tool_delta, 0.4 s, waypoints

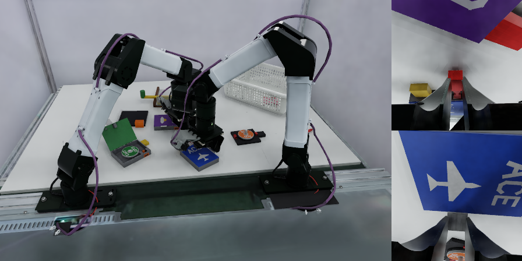R 60 577 745, 0 100 0, -60 0 80, 22. L -25 592 838, 4 100 -7, 81 1 59, 16. Camera 607, 0 56 83, 100 0 0

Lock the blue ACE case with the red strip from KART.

R501507502497500499478 L478499500500500498484
